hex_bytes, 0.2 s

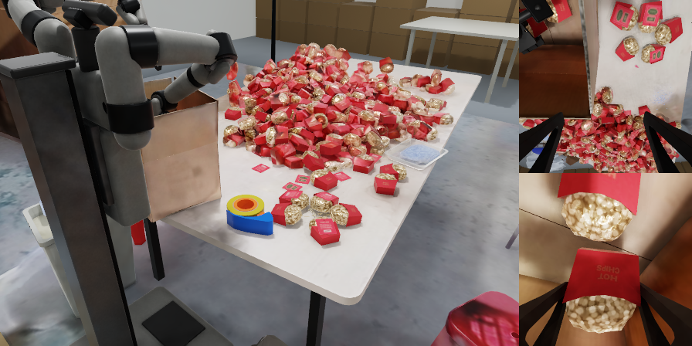R -266 621 1111, 11 99 -5, 51 -1 86, 75. L -363 322 1321, 18 98 12, -58 1 82, 89. Camera 705, 0 49 87, 100 0 0

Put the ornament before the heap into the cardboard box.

81880190C8117D87FCA03800800800800800800019
